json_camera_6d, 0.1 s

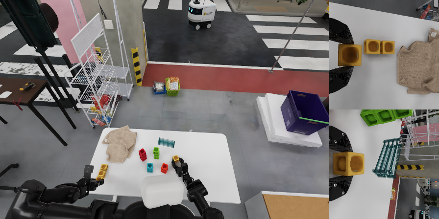R 95 423 1379, -30 -41 86, 95 -24 21, 44. L -478 515 1179, 4 20 98, 100 8 -6, 44. Camera 1335, 1 -66 -75
{"right": {"position": [0.095, 0.423, 1.379], "rotation": [-0.117, -0.879, -0.462, 0.947, -0.239, 0.215], "gripper": 0.044}, "left": {"position": [-0.478, 0.515, 1.179], "rotation": [0.085, -0.977, 0.193, 0.996, 0.076, -0.056], "gripper": 0.044}}

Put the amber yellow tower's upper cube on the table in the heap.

{"right": {"position": [0.095, 0.423, 1.379], "rotation": [-0.116, -0.879, -0.462, 0.947, -0.239, 0.215], "gripper": 0.037}, "left": {"position": [-0.502, 0.538, 1.224], "rotation": [0.080, -0.977, 0.199, 0.996, 0.072, -0.047], "gripper": 0.020}}
